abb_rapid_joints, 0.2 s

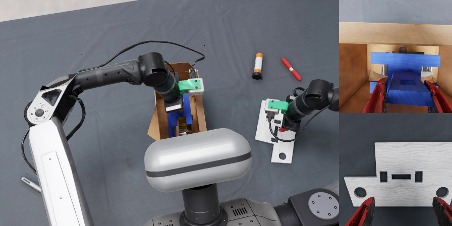R joints 23 104 -52 -15 -69 -9, 322 -375 104, 7 15 -99, 89 -45 0, 59. L joints -42 169 -80 -3 70 8, 411 -48 222, -4 -33 -94, -99 11 0, 36. Camera -26 80 1287, 36 -8 -93, -22 -98 0
T_ROB_R: MoveAbsJ [22.6,103.5,-52.1,-15.1,-68.5,-9.0], vmax, fine, tool0;
T_ROB_R: g_MoveTo 58.9;
T_ROB_L: MoveAbsJ [-42.3,169.1,-80.3,-2.8,70.4,8.0], vmax, fine, tool0;
T_ROB_L: g_MoveTo 35.9;

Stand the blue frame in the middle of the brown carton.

T_ROB_R: g_MoveTo 59.2;
T_ROB_L: MoveAbsJ [-42.1,169.1,-80.5,-2.9,70.1,8.1], vmax, fine, tool0;
T_ROB_L: g_MoveTo 49.6;
